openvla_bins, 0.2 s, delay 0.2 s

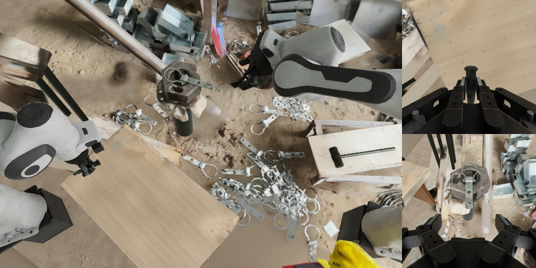R 119 -197 943, -64 9 76, 35 -85 40, 85. L -353 97 914, 1 43 90, 48 79 -38, 16. Camera 1311, -1 -42 -91

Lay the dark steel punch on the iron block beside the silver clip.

128 128 128 128 128 128 254 133 121 129 129 130 131 0
